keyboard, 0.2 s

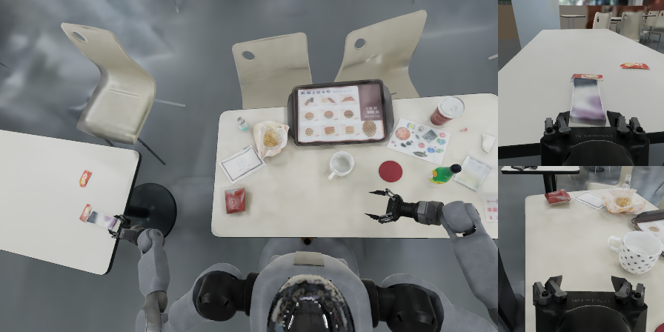R 234 1199 121, -75 62 23, 30 0 95, 79. L -881 1293 60, -88 38 27, 30 2 95, 62. Camera 1314, -17 96 23, 98 18 0

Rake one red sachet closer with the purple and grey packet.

L> s1 i1 j5 x3
